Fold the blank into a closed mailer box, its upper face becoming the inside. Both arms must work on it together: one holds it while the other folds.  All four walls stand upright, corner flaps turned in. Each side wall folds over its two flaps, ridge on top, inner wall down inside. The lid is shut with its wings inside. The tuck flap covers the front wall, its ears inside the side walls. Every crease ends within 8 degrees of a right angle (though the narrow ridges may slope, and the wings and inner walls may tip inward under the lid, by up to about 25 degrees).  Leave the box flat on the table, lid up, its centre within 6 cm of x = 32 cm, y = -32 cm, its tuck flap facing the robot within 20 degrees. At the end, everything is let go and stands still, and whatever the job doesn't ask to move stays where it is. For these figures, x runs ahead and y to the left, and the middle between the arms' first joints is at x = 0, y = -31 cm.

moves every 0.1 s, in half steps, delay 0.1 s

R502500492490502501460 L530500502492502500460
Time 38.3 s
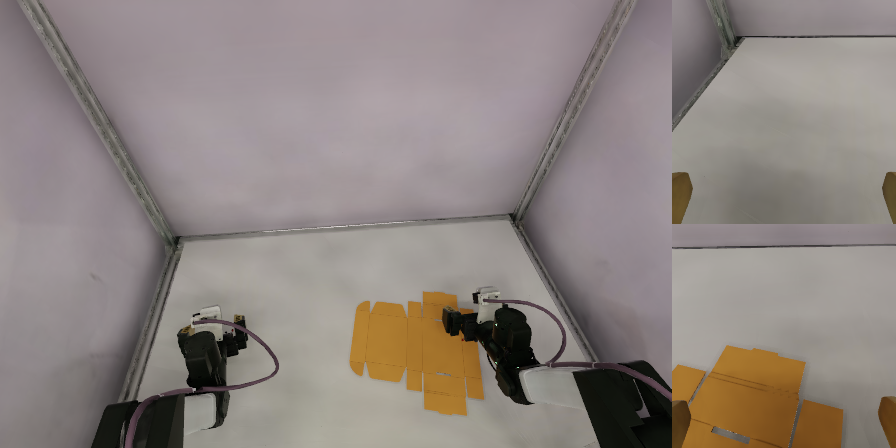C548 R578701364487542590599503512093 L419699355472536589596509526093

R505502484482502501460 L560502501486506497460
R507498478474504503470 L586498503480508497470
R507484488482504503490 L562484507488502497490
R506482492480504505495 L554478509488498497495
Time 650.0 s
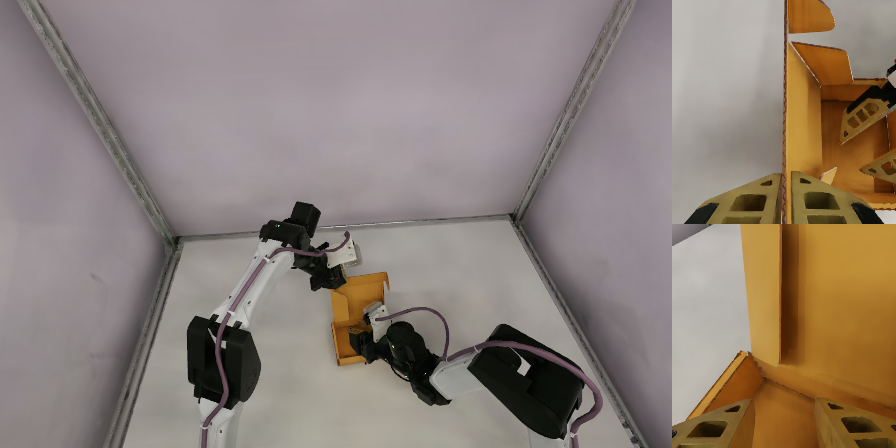C548 R506707354437537568577518561028 L501681370560580509516499401001

R475444513515492515500
R475444513515492515500
R479450511513494513500
R486462507509496511500
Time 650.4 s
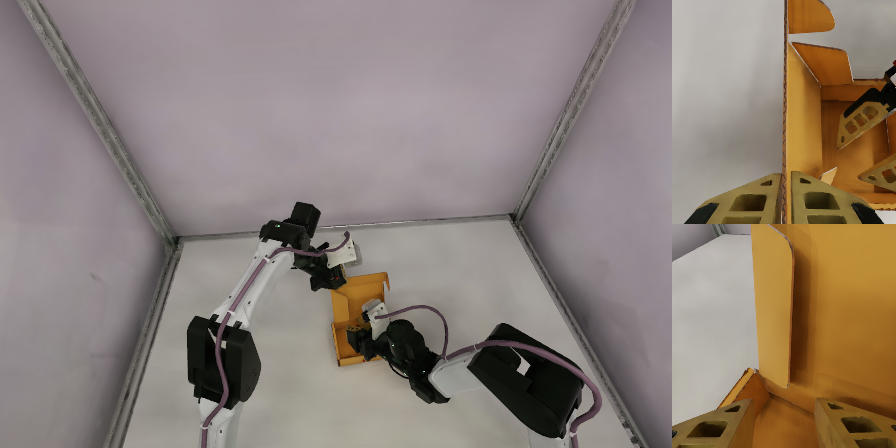C548 R504704355434533568575519563028 L501681370560580508516498401001

R494478504506498506500
R498488502
R500492502
R500496500
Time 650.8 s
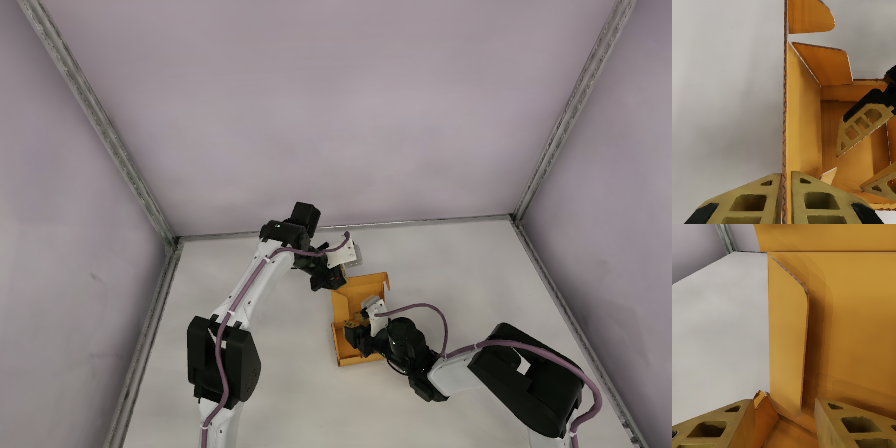C548 R503700356432528568573519565028 L501681370560580508516498401001

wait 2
R495496510
R489494517
R483498521
R483516517
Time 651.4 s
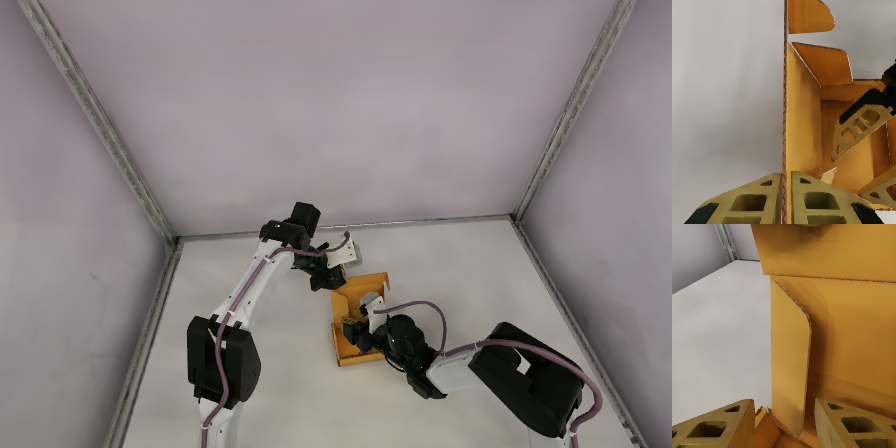C548 R501697358432525569573520566028 L501681370560580508516498401001

R486534505492500492500
R486548495491500489500
R491548487489500489500
R493544484489500489500
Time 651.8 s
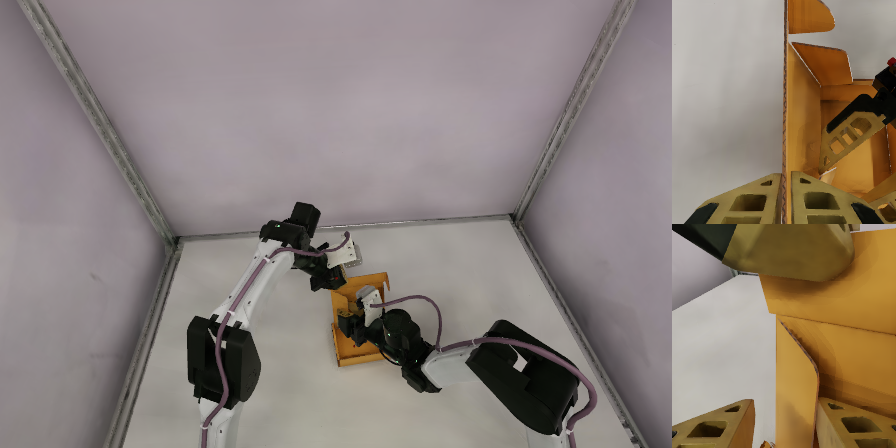C548 R499694361431521569572520566028 L501681370560580508516498401001

R493540480491500489500
R491538475491500489500
R489536473491500489500
R491534473491502489500
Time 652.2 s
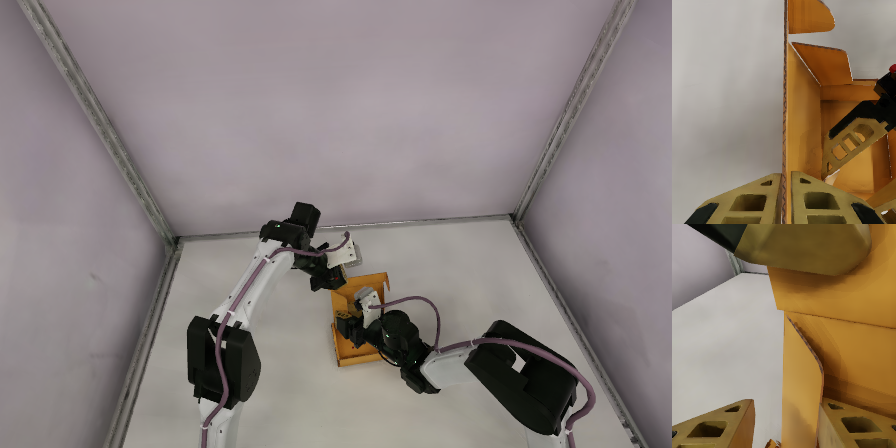C548 R497695360430522568572520567028 L501681370560580508516498401001

R493534476491504489500
R495532476489504489500 L500498504
R495530478489504489500
R495530478491504489500
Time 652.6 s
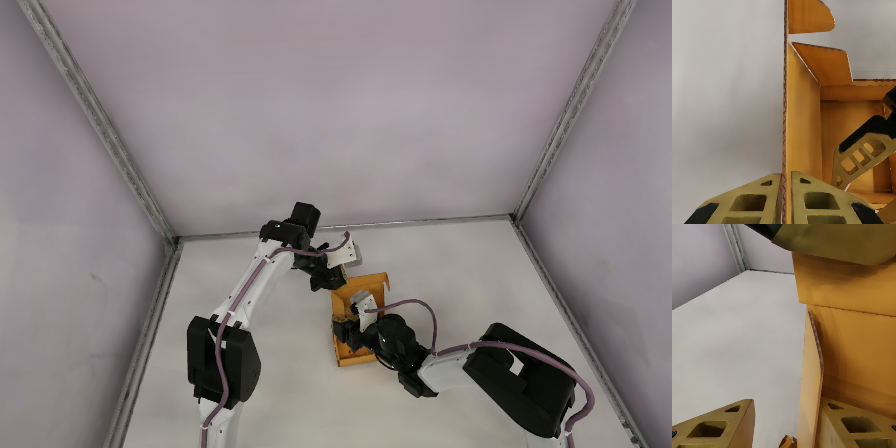C548 R495695357430522568571519568028 L501681370560580508516498401001

R493524482490504491500
R493520482492504494500 L500498504
R493520484492506494500 L500498504
R493518488492506494500
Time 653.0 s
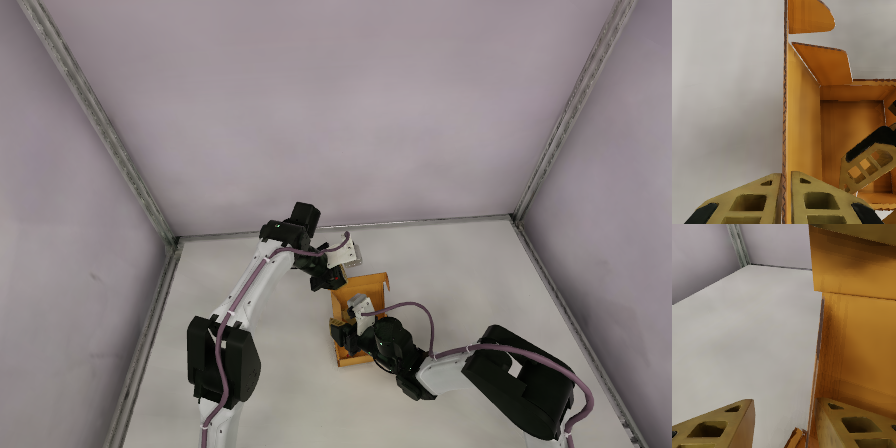C548 R494696356430524567571519568028 L501681370560580508516498401001

R493518488492506494500
R494518492492504494500
R496520492492504494500
R498522492490504493500
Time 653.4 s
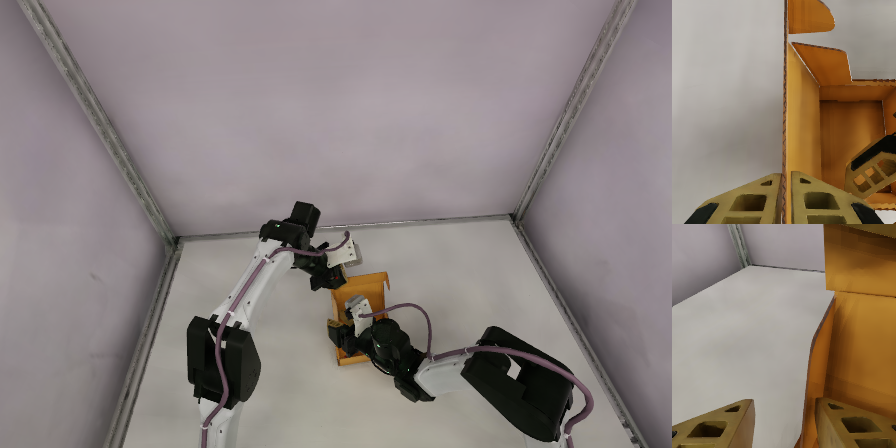C548 R493695355430524568572518567028 L501680370560579508516498401001

R500522492490504493500
R501522490490504493500
R501522490492504494500
R500518492492504496500
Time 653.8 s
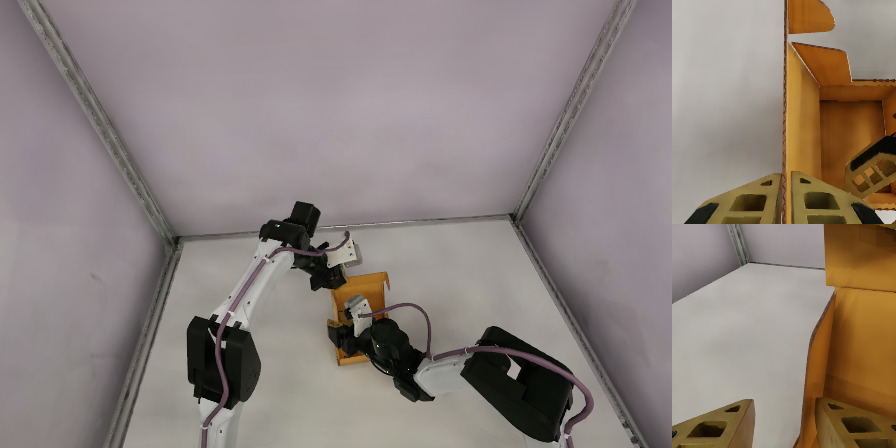C548 R493696355431525568572518567028 L501680370560579508516498401001

R500512496496504498500
R502506500
hold
hold
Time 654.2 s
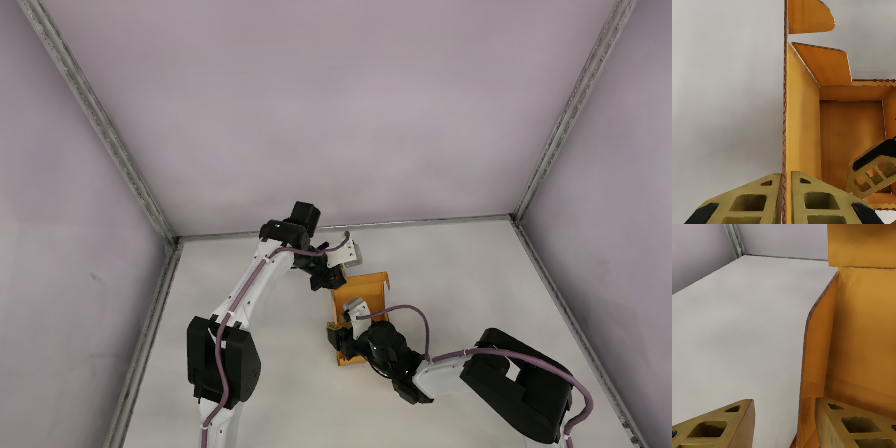C548 R493698354432528568574519565028 L501680370560579508516498401001

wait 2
R506500496
R514498495
R521496489
R525494483
R527490481
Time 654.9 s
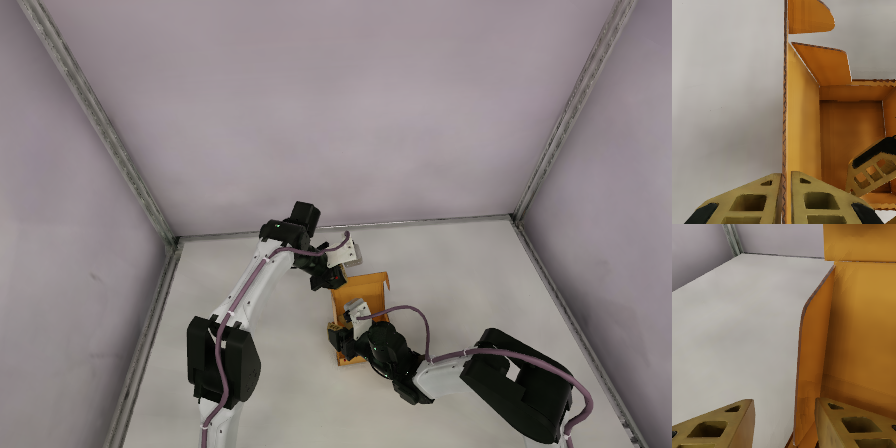C548 R494699353433529568574519565028 L501680370560579508516498401001

R521482487
R519478489
R519480487
R523482483
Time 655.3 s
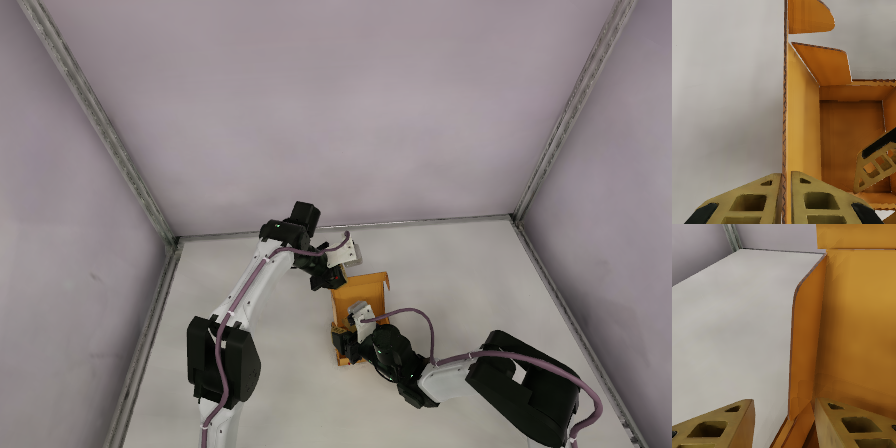C548 R496699352433530568574518565028 L501680370560580508516498401001

R521480485
R517480489
R512482493
R510482495
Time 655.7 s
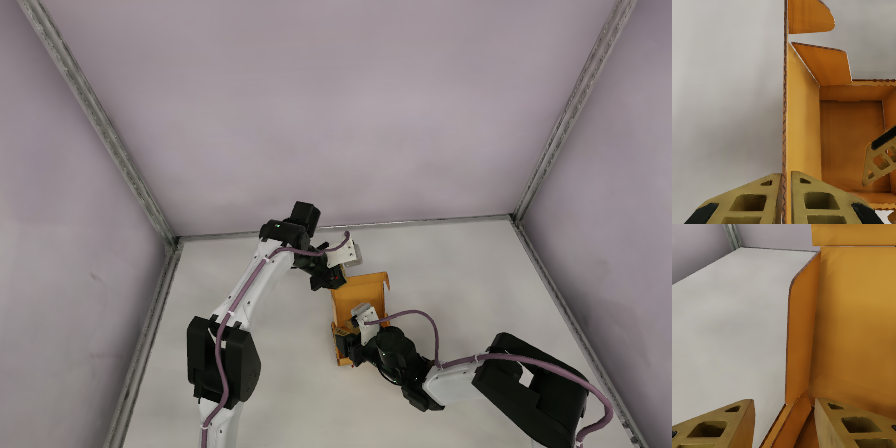C548 R497698350433530568574518565028 L501680370560580508516498401001

R510484495
R508484494
R508484494
R506482496504498504500
R502482500504498504500
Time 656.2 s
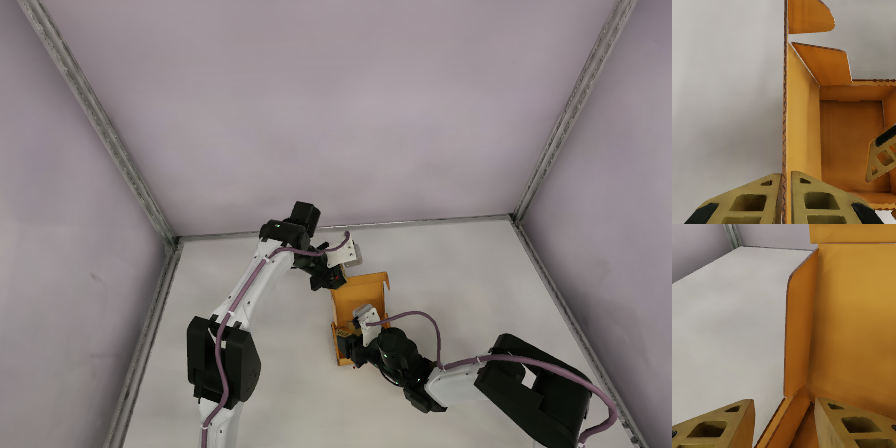C548 R498699350433530568574518564028 L501680370560580508516498401001

R500488500
R500496500
hold
hold
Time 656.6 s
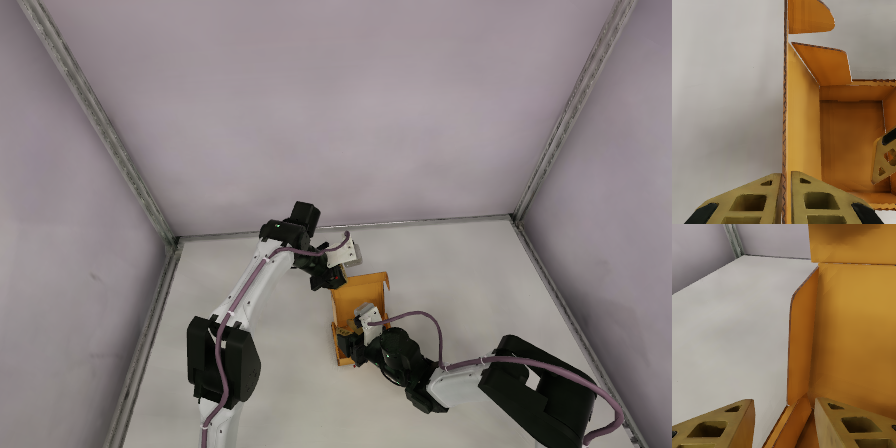C548 R499696349433528569574519565028 L501680370560580509516498401001

hold
hold
R513498489498492494472
R525494477499484488472
R536492472497476480490
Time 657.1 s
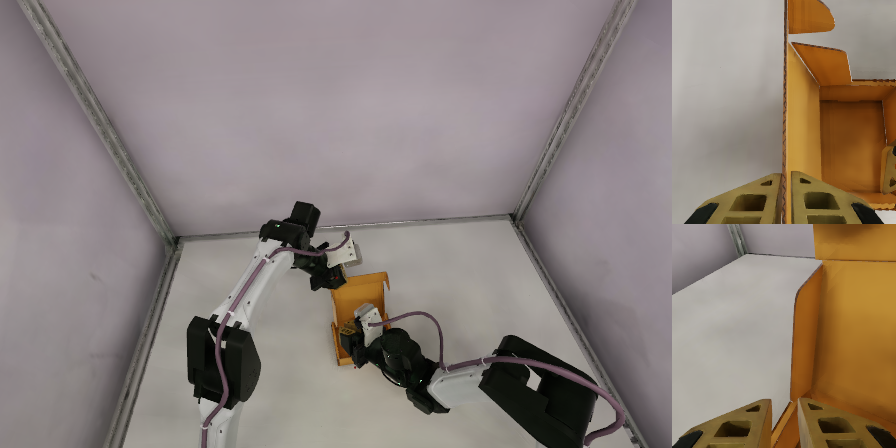C548 R499696348431528567572519567005 L501680370560580509516498401001

R538498472495470474500
R534516468492466468500
R532538460490462461500
R533552454486460459500
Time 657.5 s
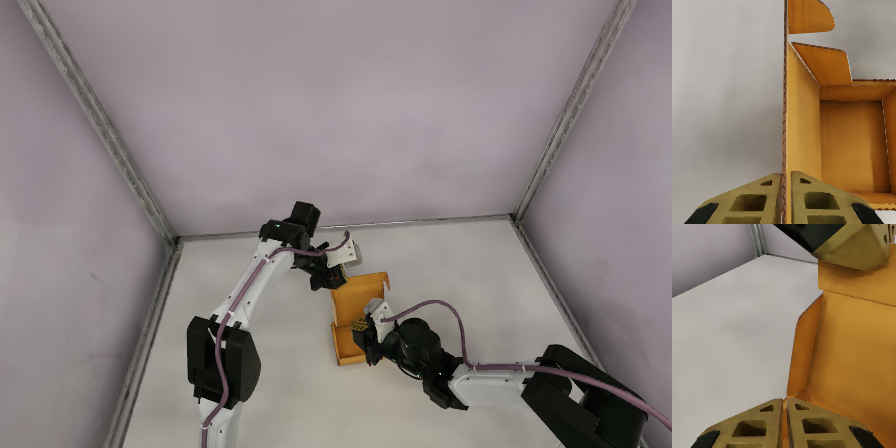C548 R504688346425529559565513575000 L501680370560580509516498401001

R535556452486460459500
R535554452486462461500
R535550452486462461500
R533546452488462463500
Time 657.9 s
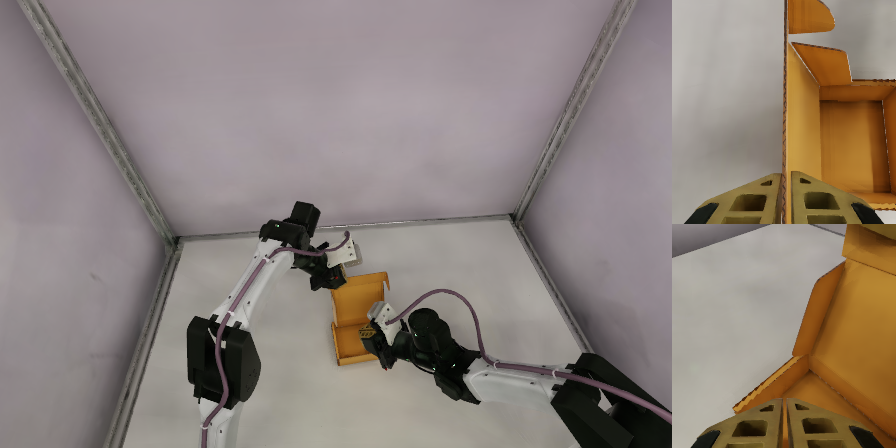C548 R509691342421542546553506585000 L501680370560580509516498401001

R532540456488464465500
R528530459490464469500
R526522463492464472500
R526520463492464472500
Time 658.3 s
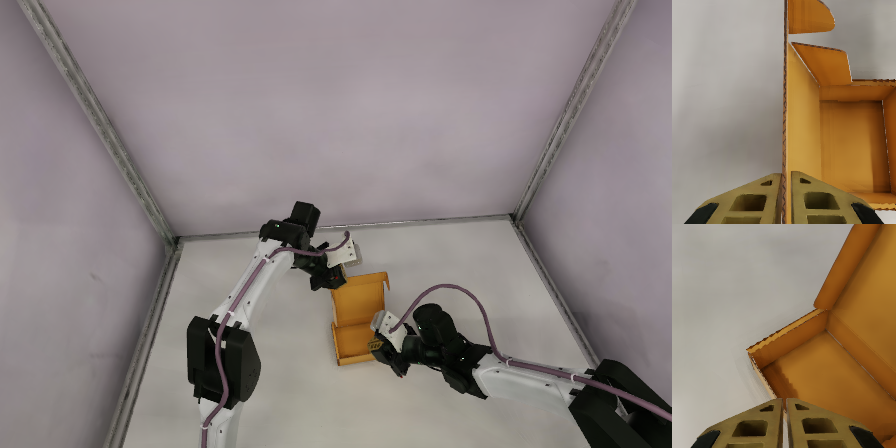C548 R513696337422553534541502591000 L501680370560580509516498401001

R528522463490464471500
R530534462489466473500
R530544462489466473500
R526560465489476479500
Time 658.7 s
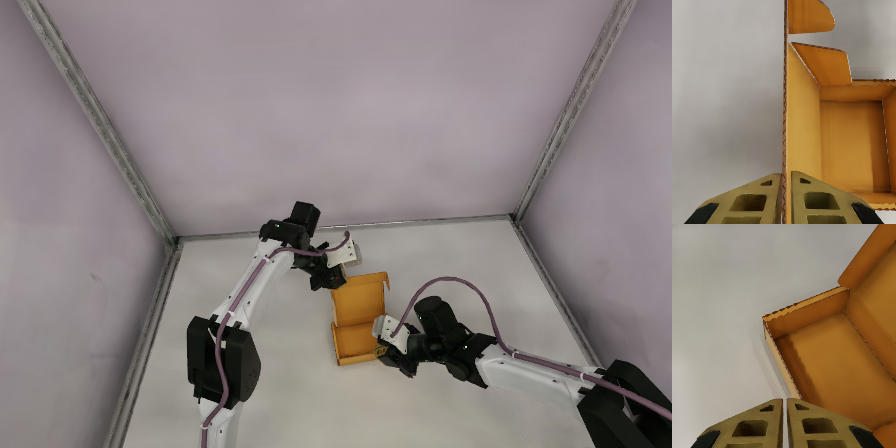C548 R517697334424561522527498596000 L501680370560580509516498401001

R517566475489482485500
R513562481487490489500
R511564485486494491500
R509558488488496493500
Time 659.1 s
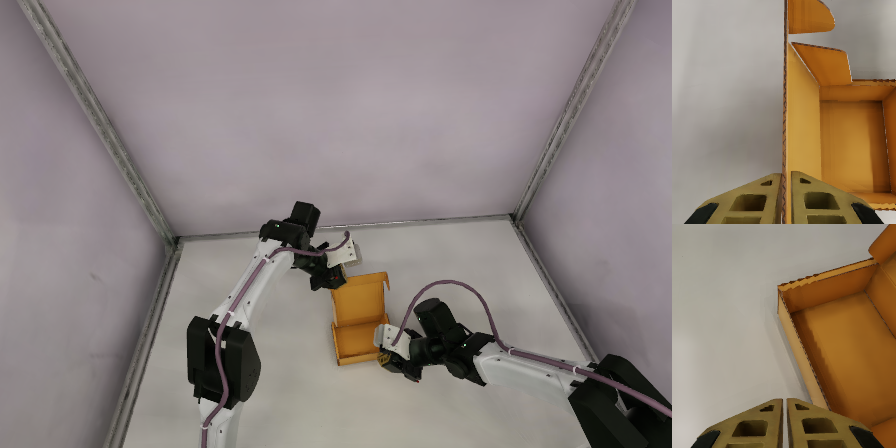C548 R519703331427566515518497598000 L501680370560580509516498401001

R504546492490496495500
R504546494490496495500
R506544494490496497500
R506546494490498497500
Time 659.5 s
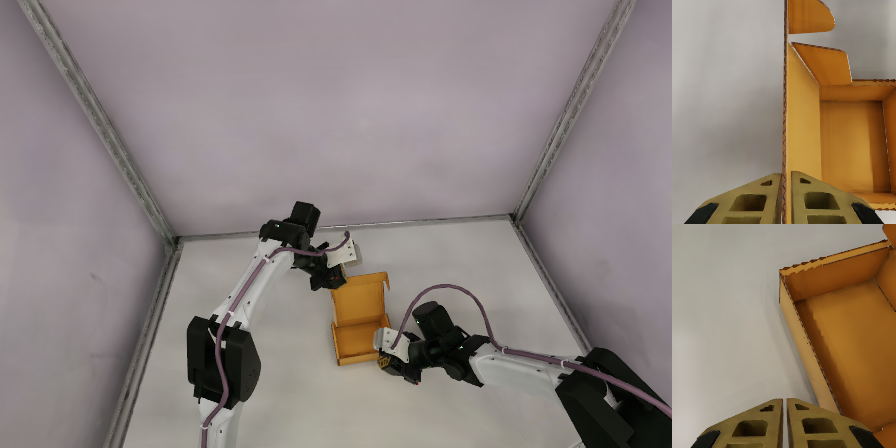C548 R519707331427567515517497598000 L501680370560580509516498401001

R507542490488498495500
R505540490490496495500
R504540492490496495500
R504544492488498495500
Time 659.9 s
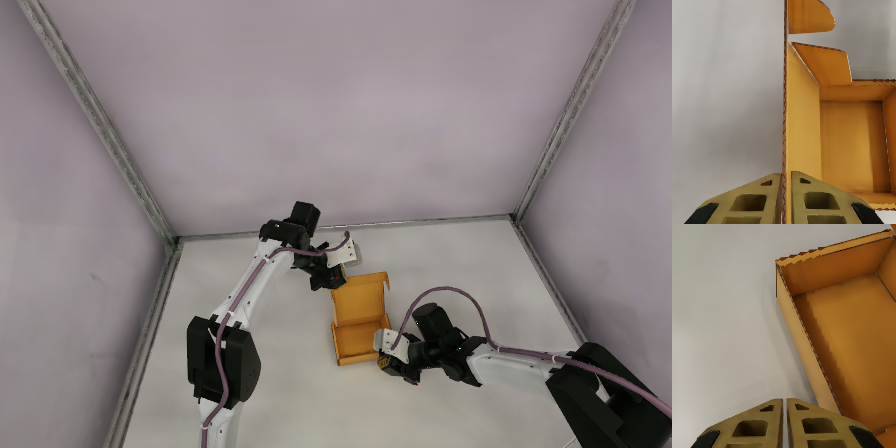C548 R519709332427567515517497598000 L501680370560580509516498401001

R507544490488498495500
R507538488488498495500
R509534488488498495500
R509532488488498495500
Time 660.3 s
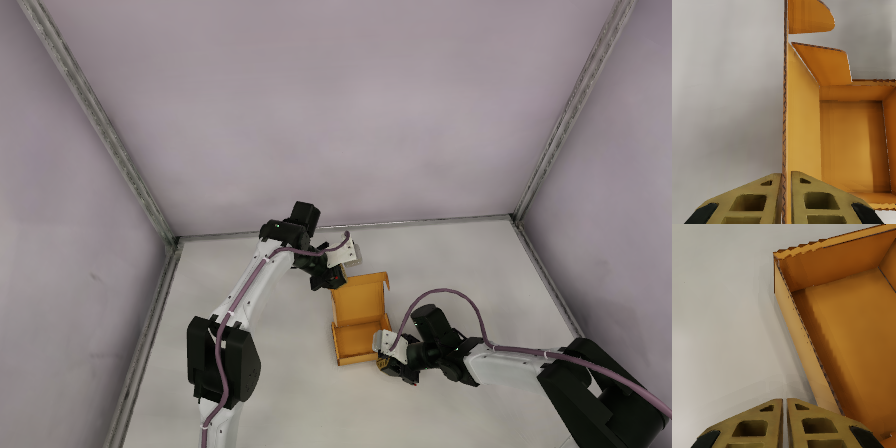C548 R519711332427567515517497598000 L501680370560580509516498401001

R509532488488498495500
R509532486488498495500
R509532484488498495500
R509526486488498495500
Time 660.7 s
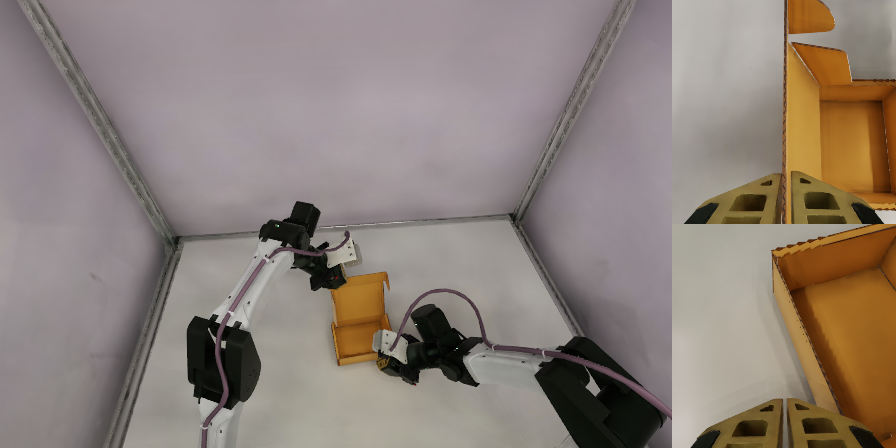C548 R519712332427567515517497598000 L501680370560580509516498401001

R505516490492498498500
R502508494
R502504494
R502504496
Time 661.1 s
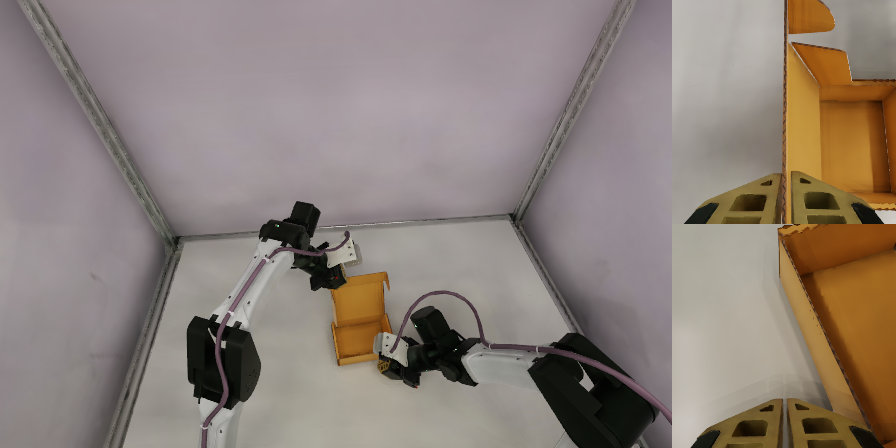C548 R520715331427568512516500599000 L501680370560580509516498401001

R502504496
R502502496
R502502498
hold
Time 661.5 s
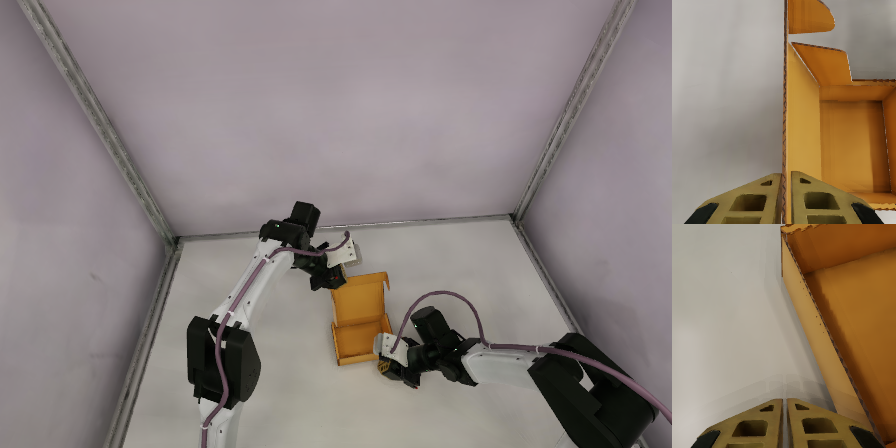C548 R520715331428568511516501599000 L501680370560580509516498401001

hold
hold
hold
R498498504
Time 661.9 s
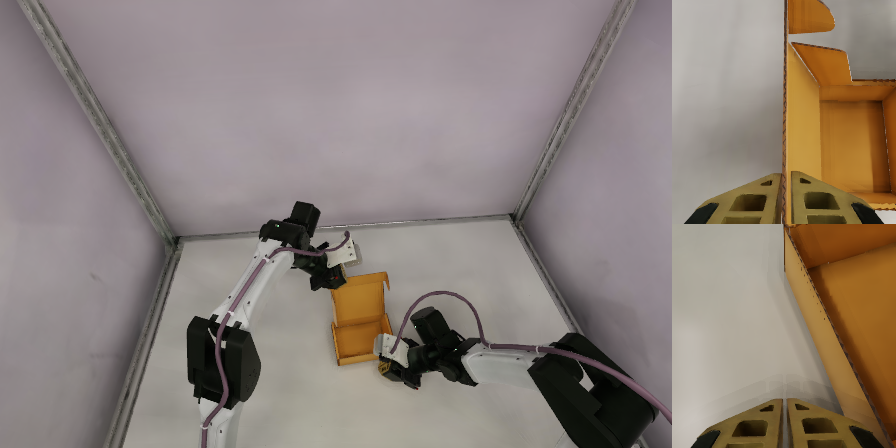C548 R520715330428569510516502599000 L501680370560580509516498401001

R498498504
R498498504 L500498496502500500500
R498498504 L500498496504500500500
R498498504 L503498486
R498496504 L503494478508500500500
R498496504 L504488468510500501500
R498496504 L504482466512500501500
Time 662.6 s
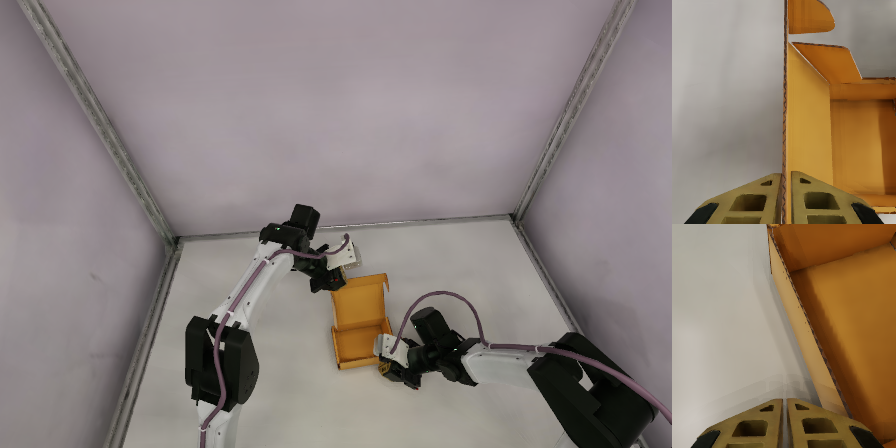C548 R520716330428569510516502599000 L501682370560579509516499401001

R498496504 L506480466514500503500
R500496504 L510482464514500503500
R500498504 L512484463514500505500
R500496504 L512486461514500505500
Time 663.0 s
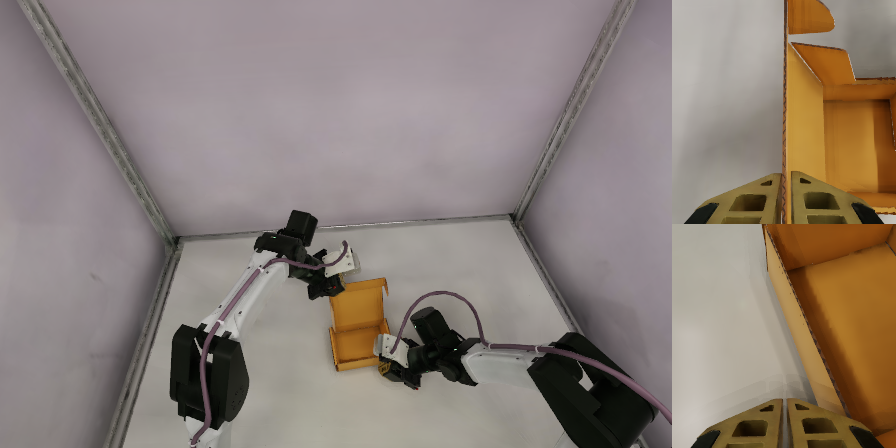C548 R520716330428569510516502599000 L500681366560579513516504401001

R500496504 L512490461514500503500
R500498504 L512492463514500503500
R500498504 L510494472510498503500
L509496474510498503500
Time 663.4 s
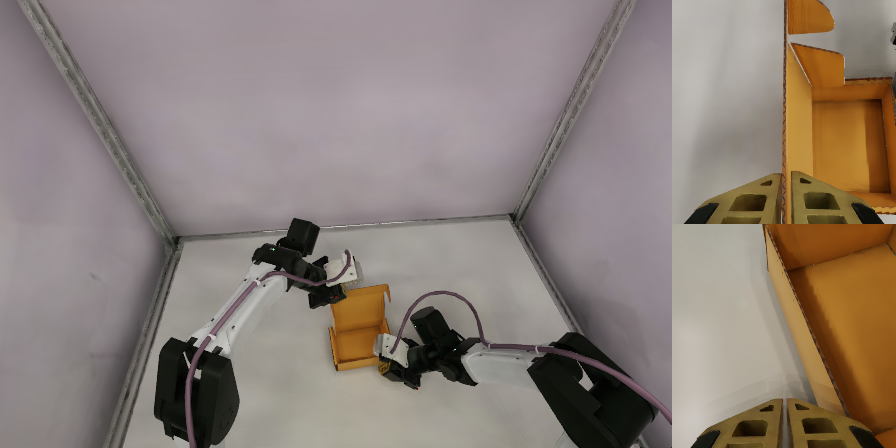C548 R520715330428569510516502599000 L501679361560578517516510402001

L509498476510498503500
L510498472510498503500
L509498476506498502500
L509500476506498502500
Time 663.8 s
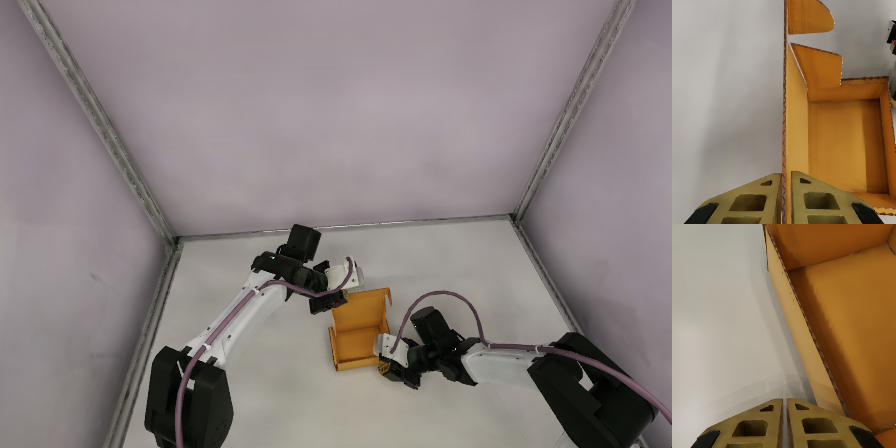C548 R520715330428569510516502599000 L501679358559578521515514402001

L509500476508498502500
L510502472508498502500
L509502474506498502500
L507502482
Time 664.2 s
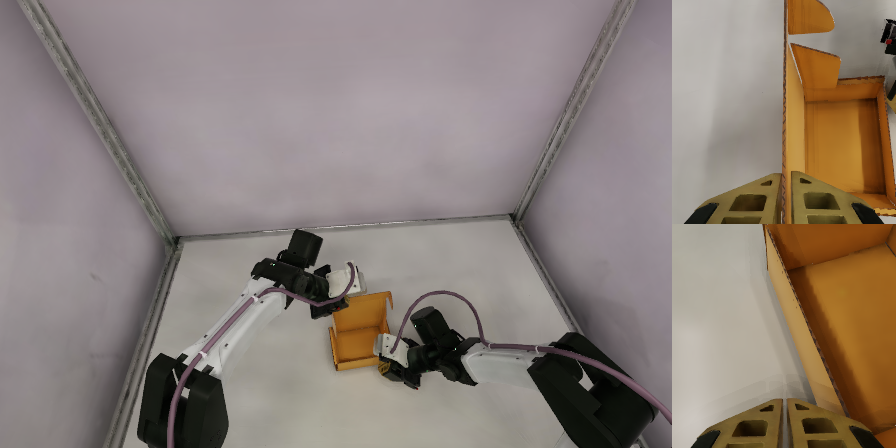C548 R520715330428569510516502599000 L502679356558578523515517403001

L505502488
L505500490
L505500488
L505502488
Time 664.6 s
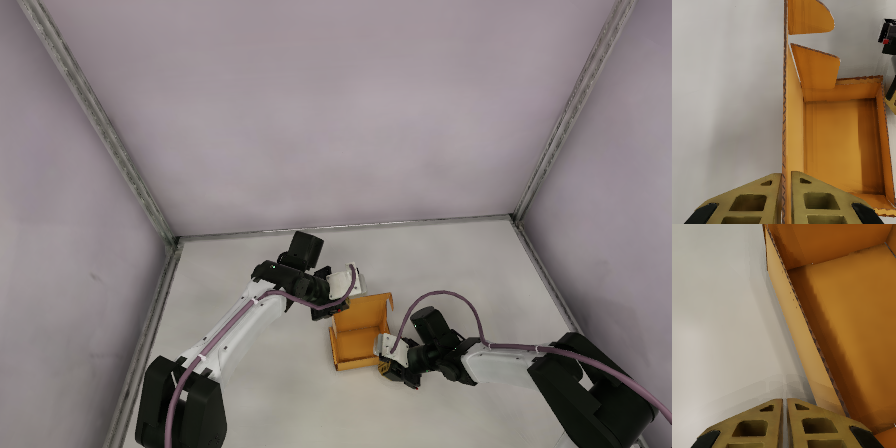C548 R520715330428569510516502599000 L502679355558578524515518403001

L505500490
L504500494
hold
hold
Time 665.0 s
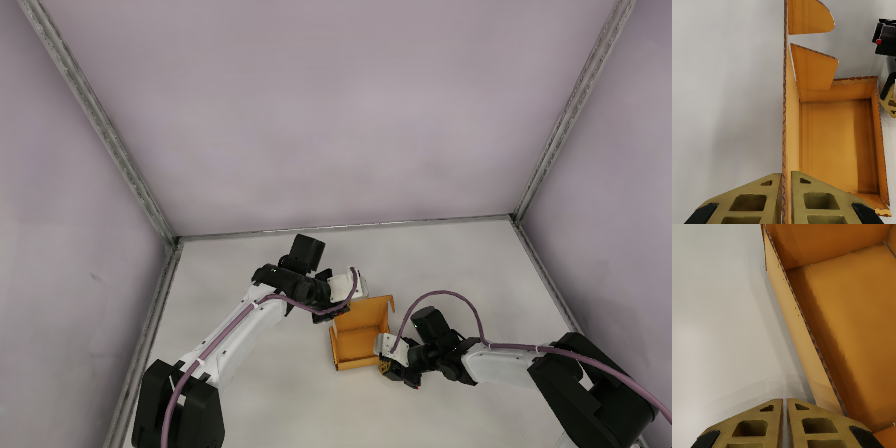C548 R520715331428569511516502599000 L502679354558578524516519403001

hold
hold
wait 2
L500500496504500500500
L501500490508502500500
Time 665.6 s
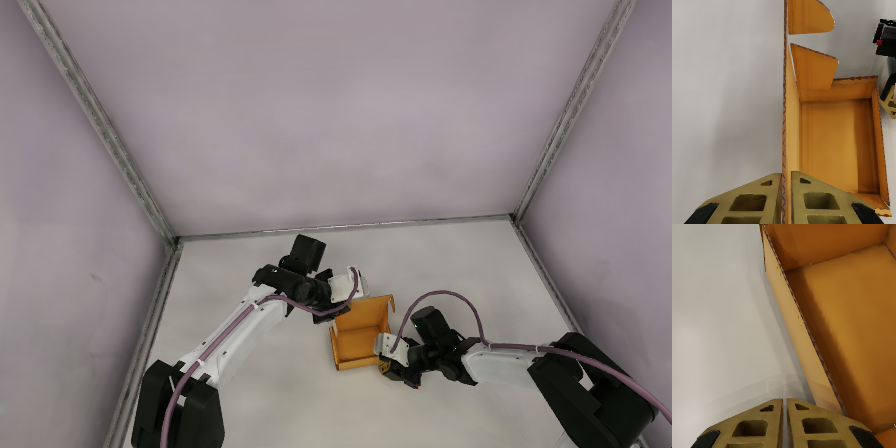C548 R520715331428569511517502599000 L503679354558578525516519403001

L503502482510502501500
L503504476510500501500
L503506476512500501500
L503506478514500501500
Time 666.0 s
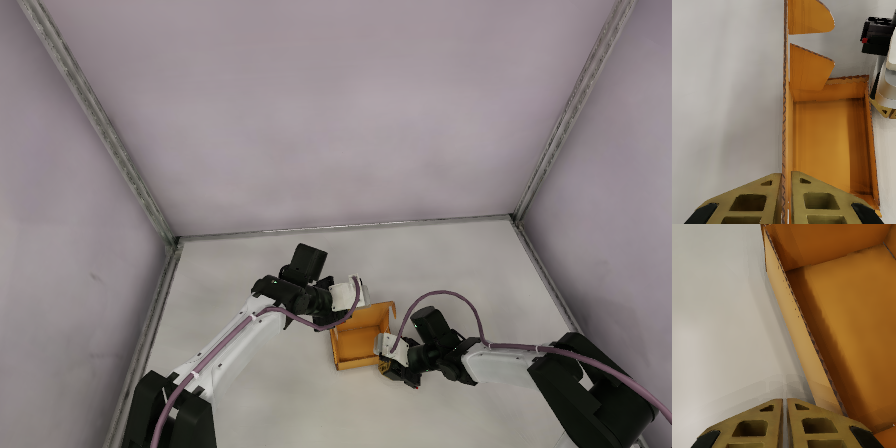C548 R520715331428569511516502599000 L503680350557577527515522404001

R505494490 L502500494512498501500
R509488482 L500494508510496501500
R525474475 L497490518508496500500
R542464466 L497490516506496498500
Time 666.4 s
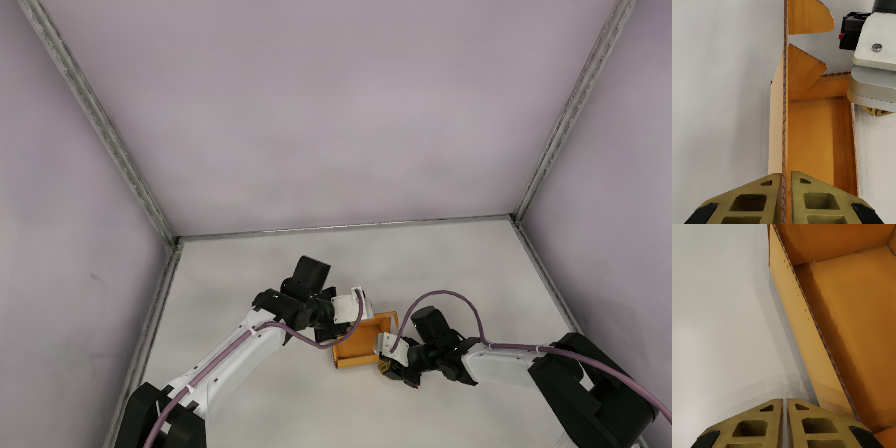C548 R520714331428568512516501599000 L504682345557577529514525404001

R558466461494498498500 L497490514
R567478456490494495500 L497490512
R565492453484490493500 L497490510
R563498451482486493500 L497492510
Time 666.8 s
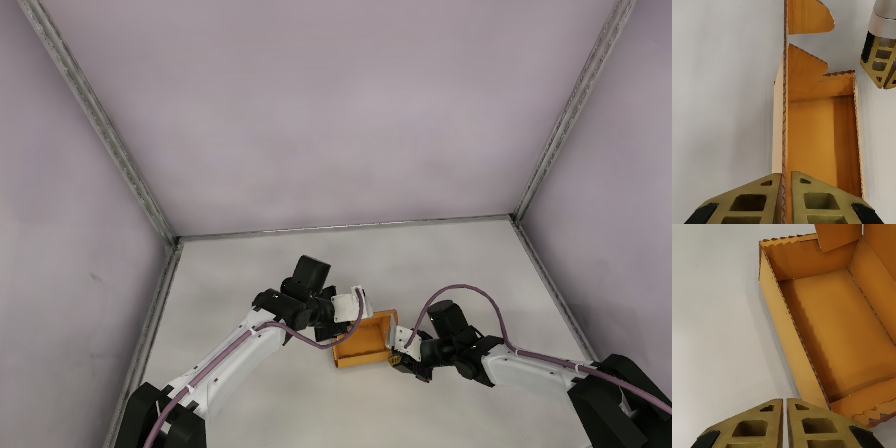C548 R526705332426566517518494598000 L504681346557577530515527405001

R559500453482484495500 L498492508
R554494461484482497500 L500492504
R548484471486482499500 L502492502
R541474478488480501500 L502494502
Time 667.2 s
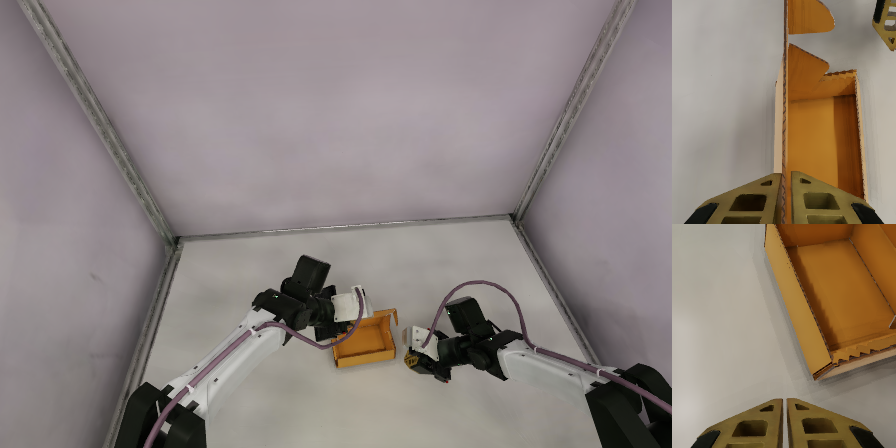C548 R536705331428568513514497599000 L504681347556577531515527405001

R537474482488480501500 L504496494504500500500
R535480482486480501500 L505500484506500500500
R533490486484480501500 L503506474508500500500
R531498490480480501500 L506512466510502501500
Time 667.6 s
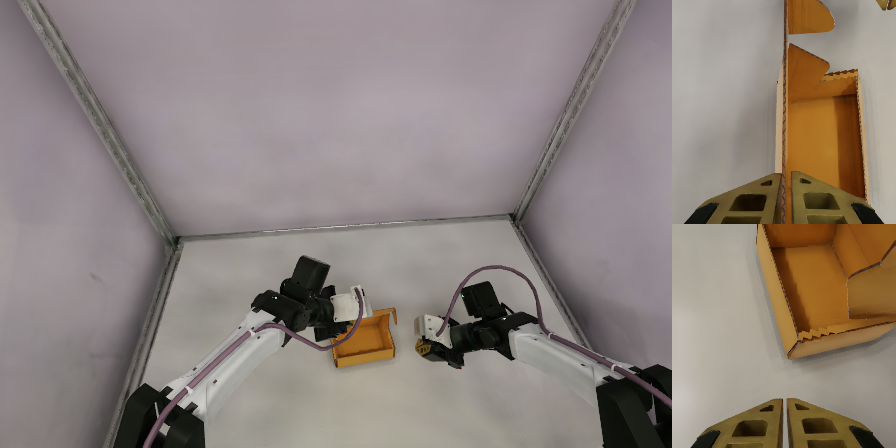C548 R542699336428568511508492599000 L503681346556576533516529406001

R522502499478480501500 L510512466512502501500
R514500505478480503500 L511512475512502501500
R506500494478484503500 L509508482510502499500
R505502486478486505500 L509506486508500498500
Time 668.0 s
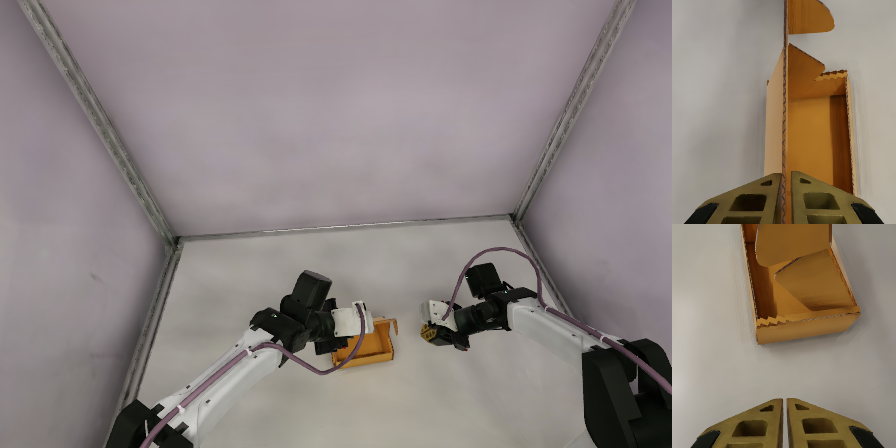C548 R545698344428569507501492600000 L504684341555575536515533407001

R503502480476488505500 L507506488508500498500
R503504486476490505500 L509508486506502500500
R501504484478492505500 L507508486
R501504480478494505500 L507508488504502500500
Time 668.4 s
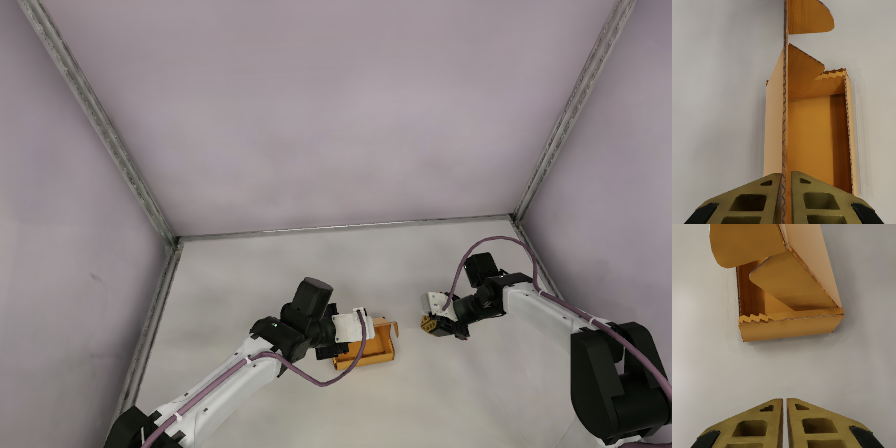C548 R546697348428569503496492600000 L504684340555574538515536408001

R500504472476494505500 L507506488
R500504470476496505500 L505508486504502500500
R500506466476498505500 L507512482
R500506462476500505500 L505514480506502500500
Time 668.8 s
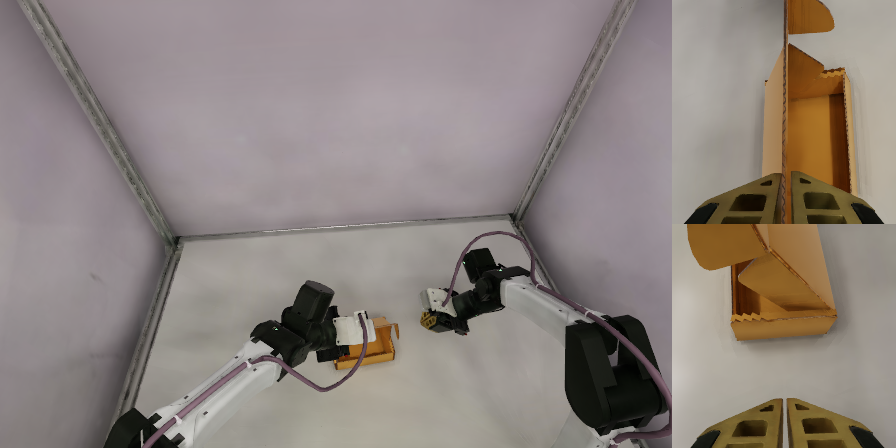C548 R546697350428569501494492599000 L504685339555574539515538409001

R500506464478500505500 L505512482
R500506464478500505500 L505506488
R500506466478500505500 L504502494
R500506472482500503500 L504502494
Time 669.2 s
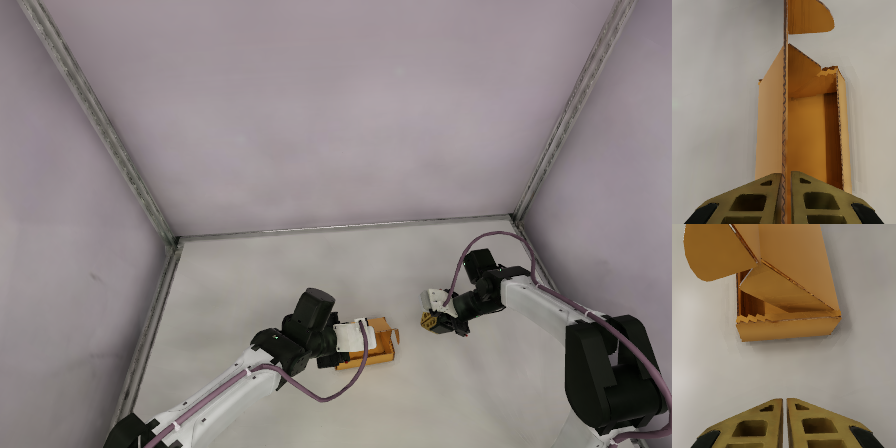C548 R546697348427569499494495600000 L504686337555573541515539409001

R499506478486500501500 L504502494
R501504486492500500500 L504502494
R500504492 L504502494
R500504496 L504502496
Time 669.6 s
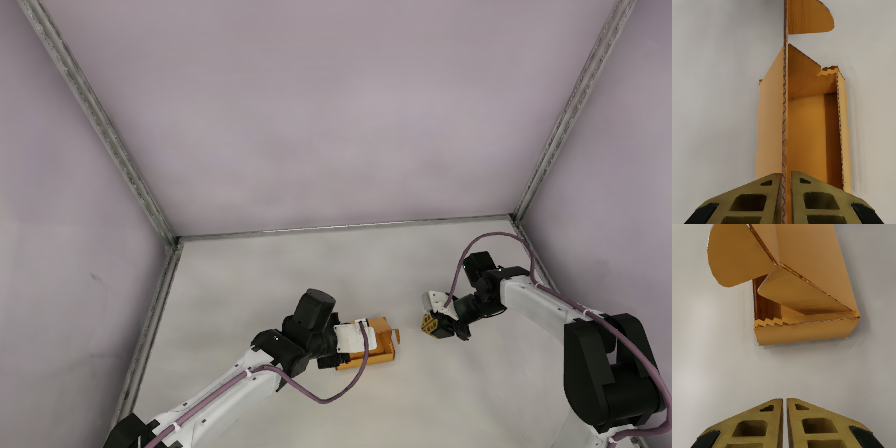C548 R546697346426567495494501600000 L504687337555573541515540410001

R500504498 L502500496
R500504498
hold
R500504498
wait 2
